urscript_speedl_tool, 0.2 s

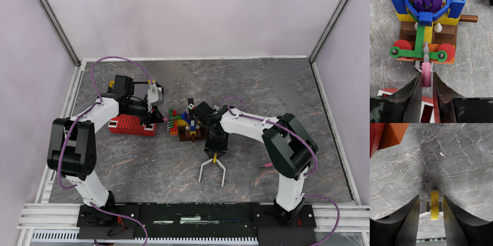R 87 931 402, 2 99 11, 98 0 -20, 29. L -117 850 519, 85 51 13, 16 -2 -99, 11. Camera 956, -3 86 50, 100 3 0

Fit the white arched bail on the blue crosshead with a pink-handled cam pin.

speedl(in_tool([-0.002, 0.001, -0.001, 0.00, 0.00, 0.00]), a=5) # right
rq_move(169) # right
speedl(in_tool([-0.003, 0.000, 0.000, 0.00, 0.00, 0.00]), a=5) # left
rq_move(255) # left
